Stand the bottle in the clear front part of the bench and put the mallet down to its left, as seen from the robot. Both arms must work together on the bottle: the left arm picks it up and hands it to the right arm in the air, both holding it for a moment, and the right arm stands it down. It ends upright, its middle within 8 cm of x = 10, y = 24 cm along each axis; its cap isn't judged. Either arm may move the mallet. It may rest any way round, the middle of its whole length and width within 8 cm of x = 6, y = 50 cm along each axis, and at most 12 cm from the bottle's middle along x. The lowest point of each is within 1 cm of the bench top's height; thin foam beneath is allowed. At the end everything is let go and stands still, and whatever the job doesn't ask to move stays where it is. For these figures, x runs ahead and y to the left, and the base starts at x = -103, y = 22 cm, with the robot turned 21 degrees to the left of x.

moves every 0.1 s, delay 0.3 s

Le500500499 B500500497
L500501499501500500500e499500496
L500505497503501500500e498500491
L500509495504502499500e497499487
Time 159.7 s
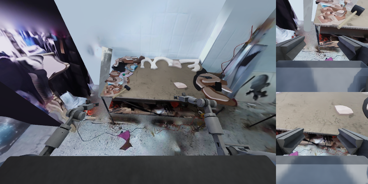C547 R614689408501567574600497502075e619642268 L384702396501568573600498500075e380644254 E500547

L500511492504503499500e497499484
L500512488505503499500e497499481
L500513485506502499500e496498478
L499514482507503499500e495497476
L498514478507504499500e495496474
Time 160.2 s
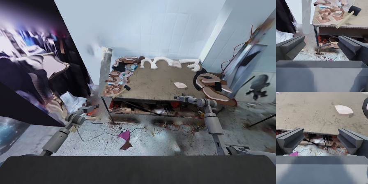C547 R614689408501567574600497502075e619642268 L385706393505563578600498496075e379643249 E500547

L498512474507503499500e496495472
L497509470508502499500e496494471
L495508466508502499500e495492470
L495506463509503499500e495491470
L494502461509502499500e496490471
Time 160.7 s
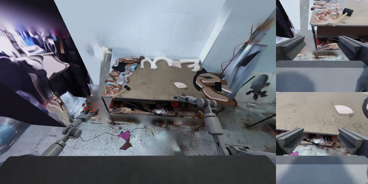C547 R614689408501567574600497502075e619642268 L385712382511552585599498489075e377641235 E500547

L492501458508501500500e496489471
L492497459508501499500e497489473
L492494459507501499500e497489475
L492492460507501500500e497489476
L491491462507500499500e498489479
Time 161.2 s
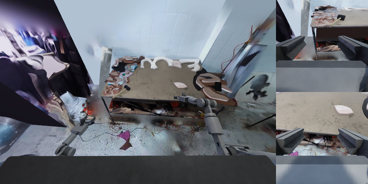C547 R614689408501567574600497502075e619642268 L382714361515537592599499485075e375637220 E500547

L492490466506500499500e498490482
L493490470505500500500e499491485
L494491476504500500500e499493488
L495494483503500500500e499495492
L497496491e499497496
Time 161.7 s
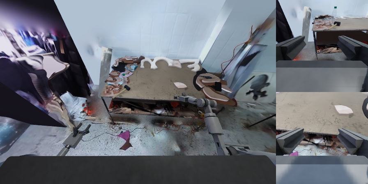C547 R614689408501567574600497502075e619642268 L379710342516526595599499483075e374631209 E500547

L499498497e500499498
hold
hold
L499499501
hold
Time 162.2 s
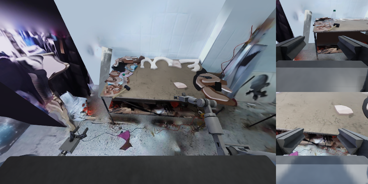C547 R614689408501567574600497502075e619642269 L377708334516522596599500483075e373629205 E500547

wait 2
B505499499
B510498498
B514497497
B518496497
B519495496
B519495496
B519495496
B519495496
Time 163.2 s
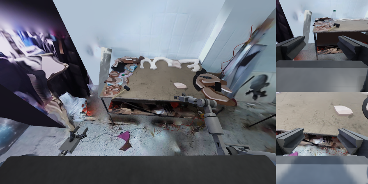C547 R610687410502567574600497501075e613640270 L372707339518522596598500482075e367627210 E500547

B519495496
B519495496
B520495496
B519495496
B519495496
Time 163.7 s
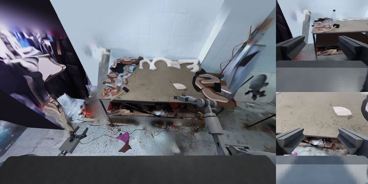C546 R612687414501567574600497502075e616640274 L374707339516522596599500483075e371627210 E500547

B519495496
B519495496
B520495496
B520495495
B520495496
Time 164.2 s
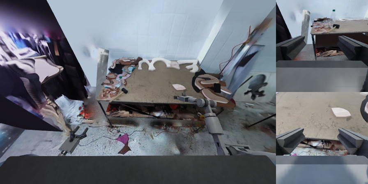C546 R612689412499567574600497503075e619642273 L376708334515522596599500485075e375629205 E500547

B519495496
B519495496
B519495496
B519495495
B519495496
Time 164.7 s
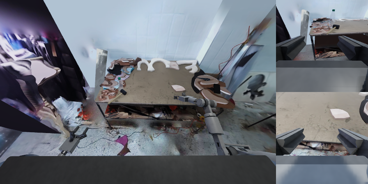C547 R613686410501567574600497501075e617640270 L375706337517522596598500483075e371627208 E500547

B519495496
B519495496
B519495496
B519495496
B519495496
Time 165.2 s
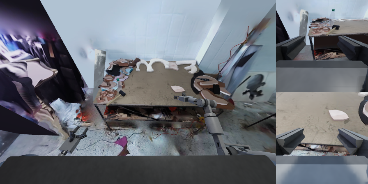C547 R617687413500567574600497503075e623641273 L380707336515522596599500484075e378628206 E500547

B520495495
B520495495
B520495496
B519495496
B519495496
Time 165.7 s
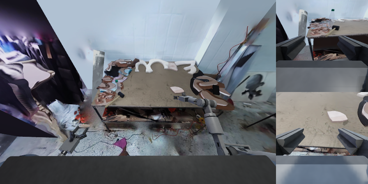C547 R613689410501567574600497502075e617642270 L375708336516522596599500483075e372629206 E500547

B519495496
B519495496
B519495495
B519495496
B519495496
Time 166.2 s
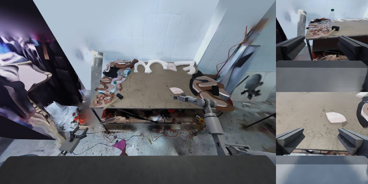C546 R613688414500567574600497503075e619641274 L376707338515522596599500484075e374628208 E500547

B519495496
B520495495
B520495496
B520495496
B520495496
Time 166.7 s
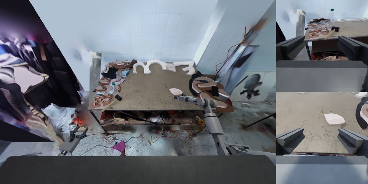C546 R616691416500567574600497503075e622644277 L379710340515522596599500484075e378631210 E500547

B519495496
B519495496
B519495496
B519495495
B519495495
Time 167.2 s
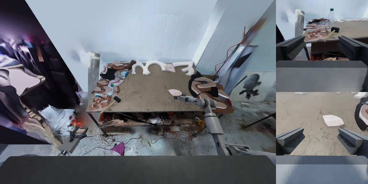C547 R607689410499567574600497504075e615642270 L371708330514522597599500486075e371629201 E500547

B519495496
B519495496
B519495496
B519495496
B520495496
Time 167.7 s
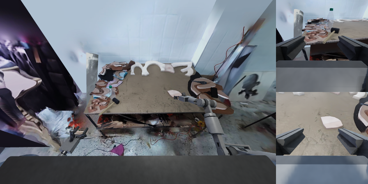C547 R612689411500567574600497502075e617642271 L375708335516522596599500484075e372629206 E500547

B520495496
B520495496
B519495495
B519495495
B519495496
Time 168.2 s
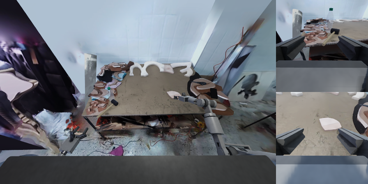C547 R606688412500567574600497503075e611641272 L368708336516522596599500484075e366628207 E500547

B519495496
B519495496
B519495496
B519495496
B520495495
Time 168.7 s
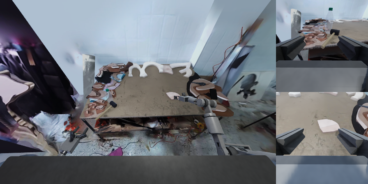C546 R614687414500567574600497503075e620641274 L377707337515522596599500484075e375628208 E500547

B520495496
B520495496
B519495496
B519495496
B519495495
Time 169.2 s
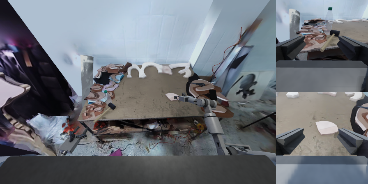C547 R615686411500567574600497503075e622639271 L379706334515522596599500485075e377626204 E500547

B519495495
B520495496
B520495496
B519495496
B519495496
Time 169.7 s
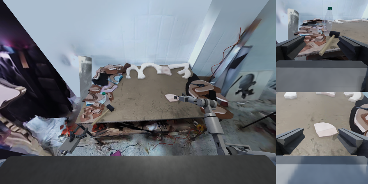C547 R613688413500567574600497502075e618641274 L375707339516522596599500483075e373628209 E500547

B519495496
B519495495
B519495496
B519495496
B519495496
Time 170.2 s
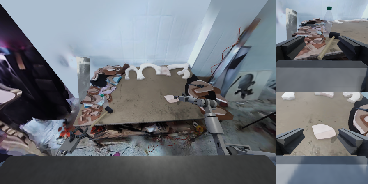C546 R611686415500567574600497503075e617639276 L374705338515522596599500485075e373626208 E500547

B520495496
B520495495
B520495496
B520495496
B519495496
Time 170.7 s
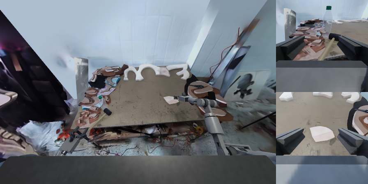C547 R613688416501567574600497502075e617641276 L375708342516522596599500483075e372629212 E500547

B519495496
B519495496
B519495495
B519495495
B519495496
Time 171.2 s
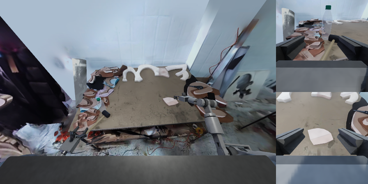C548 R612692408500567574600497503075e618645269 L375711331515522596599500485075e374632201 E500547

B520495496
B520495496
B520495496
B520495496
B519495496
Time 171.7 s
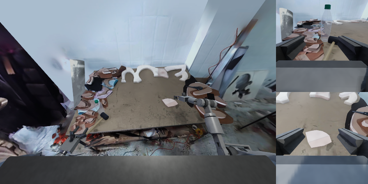C547 R617691415500567574600497503075e623644275 L380710338515522596599500484075e379631209 E500547

B519495495
B519495495
B519495496
B519495496
B519495496
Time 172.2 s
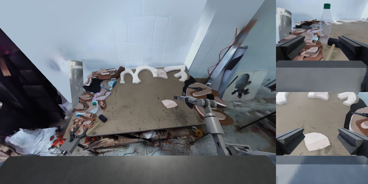C546 R610687412500567574600497503075e616640273 L374707335515522596599500484075e372627206 E500547

B520495496
B520495495
B520495495
B520495496
B519496496
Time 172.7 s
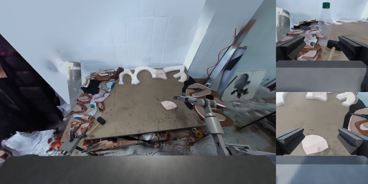C546 R612688411500567574600497503075e617642272 L375708335515522596599500484075e373629206 E500547

B519496496
B519495496
B519495496
B519495496
B515496497
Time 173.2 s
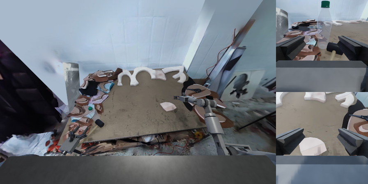C547 R613689412500567574600497502075e618642272 L376708337516522596599500484075e373629207 E500547

B510497498
B505498498
hold
hold
hold
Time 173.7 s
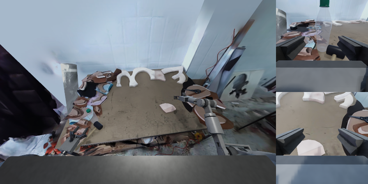C546 R617686415500567574600497502075e621639275 L379706340516522596599500483075e376626211 E500547

hold
L503506518e501509515
L510517552e504523543
L513516560e506525549
L509503535e504512527
L502500508
hold
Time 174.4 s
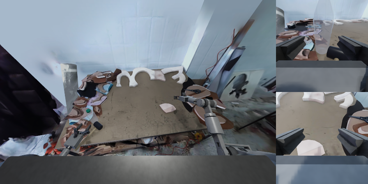C546 R617686415500567574600497502075e621639275 L381710349516523596599500484075e377631219 E500547

hold
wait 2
L500501506
L500502512
L500502510
L500502510
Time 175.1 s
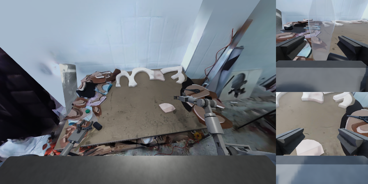C546 R617686415500567574600497502075e621639275 L383711358516522596599500484075e378634226 E500547

L501502512
L501501510
L501501510
L502502512
L502501510
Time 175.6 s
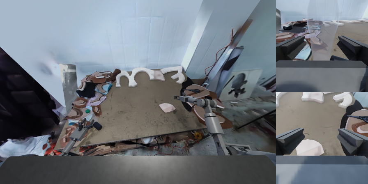C546 R617686415500567574600497502075e621639275 L383712364516521596599500483075e378636231 E500547

L502502510
L502502512
L502500510e496501511
L501501510e495501512
L501503512
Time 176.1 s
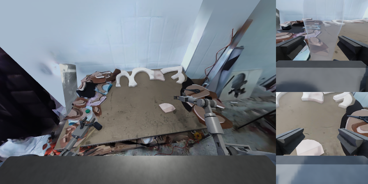C546 R617686415500567574600497502075e621639275 L384714369516522596599500483075e378637235 E500547

L502501510
L501500504501500500495
L500500500501500500495
L500500500500500500489
L500500501500500500489
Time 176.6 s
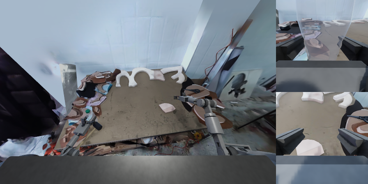C546 R617686415500567574600497502075e621639275 L384715374516522596599500484075e377638240 E500547

L500500500500500500489
L500500500500500500491
L500500500500500500495
L500500500500500500495
L500487500500500500495
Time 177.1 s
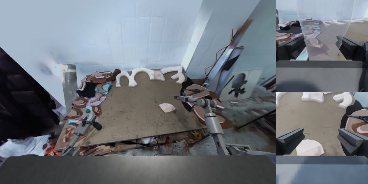C546 R617686415500567574600497502075e621639275 L385715374516521596599500483069e377638240 E500547

L500474500500500500505
L500462499
L499453498
L499454498
L499461498
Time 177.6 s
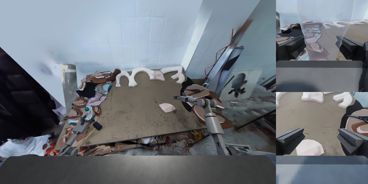C546 R617686415500567574600497502075e621639275 L384706376516521597599501484069e376637236 E500547

L500478499
L500496499
hold
hold
hold
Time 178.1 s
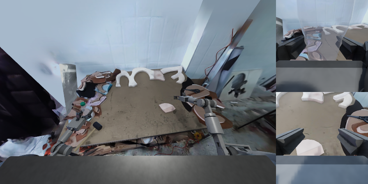C546 R617686415500567574600497502075e621639275 L384687375516520597599501484069e375633224 E500547

hold
R499499501e501500500
R496498505502500499500e502500500
R492497510505499498500e504500499
R487495514508498497500e506500499
R482493517510497497500e508500499
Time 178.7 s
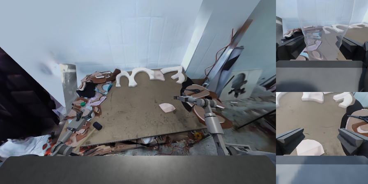C546 R616686415500567574600497502075e621639275 L384689375516521596599501484069e375633224 E500547

R475491517512495497500e509499500
R468491515513493497500e512499500
R459492511514491498500e513499501
R451494505514489499500e514498501
R445497497514485499500e515498501
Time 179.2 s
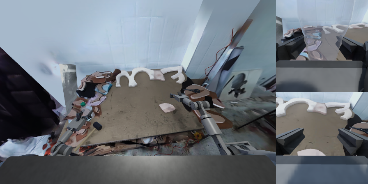C546 R605683424498553585599492507075e625639275 L384689375516521596599501484069e375633224 E500547

R438500487513482500500e515498500
R435505476511481502500e516497500
R437511464509479503500e517497500
R439516453507476503500e518496500
R444522444503476504500e518496501
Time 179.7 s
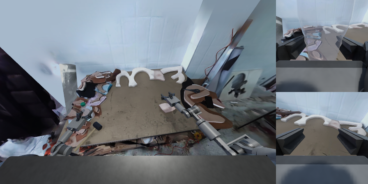C546 R576681422475530592595489530075e633638275 L384689375516521596599501484069e375633224 E500547

R454524439501477504500e516496501
R462526436499478503500e515496501
R471526436497480503500e514496500
R480523442496483502500e512496500
R487519451496486501500e510497500
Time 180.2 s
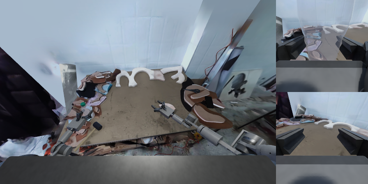C546 R546691394436519574575492566075e642637275 L384689375516521596599501484069e375633224 E500547

R493514463497490501500e507497500
R497508478498494501500e504498500
R499502493e501499500
hold
hold
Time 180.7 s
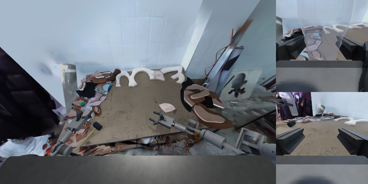C546 R537702367418521554555500584075e647635275 L384689375516521596599501484069e375633224 E500547

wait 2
L509502502500501499500e501501503
L536507508500505496500e505505512
L570512515499509493500e509510523
L602514519499513491500e514513535
L628512518498518490500e519515545
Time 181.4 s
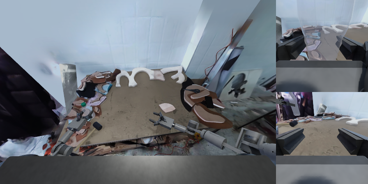C546 R537703366417521552554500584075e647635275 L385689375517521596599500483069e375633224 E500547

L643507514499521491500e524514553
L648501506500522493500e527510558
L649497497500524495500e530506562
L637494490501525498500e532501562
L621494486504524503500e533495561
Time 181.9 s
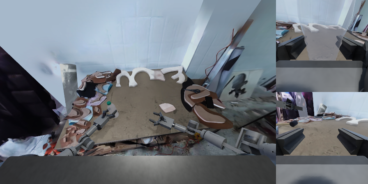C546 R537703366417521552554500584075e647635275 L451697382550519585587483453069e385639247 E500547

L601494486506521505500e533491556
L580497488506518506500e531487550
L560496495507515508500e527486543
L542498498506512508500e522486533
L527498502505508506500e517489524
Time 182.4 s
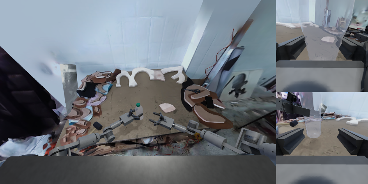C546 R537703366417521552554500584075e647635275 L516696375580518557559487421069e401639278 E500547

L515498503504504503500e510493514
L506499501e504497506
L501499500
hold
hold
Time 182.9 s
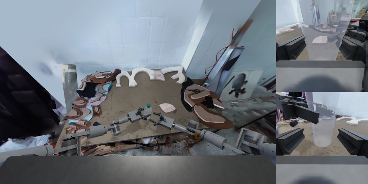C546 R537703366417521552554500584075e647635275 L533696374586522546547500412069e411633292 E500547

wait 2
R497502504
R493504508
R493503507
R492502506
R491503507
